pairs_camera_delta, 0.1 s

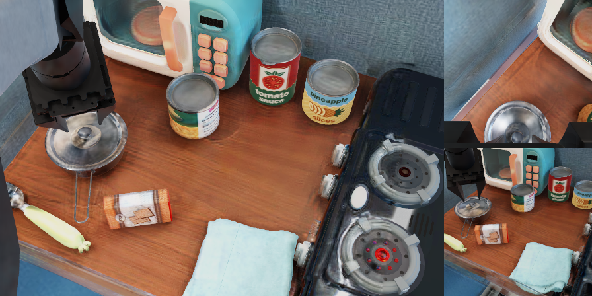R -167 -31 659, -13 15 98, 96 -24 17, 37. Camera 579, 0 -58 -81

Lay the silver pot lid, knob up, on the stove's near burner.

position x=+0 y=+6 z=+8 rotation rx=-1.9 ry=+0.2 rz=-0.1 grip=-1
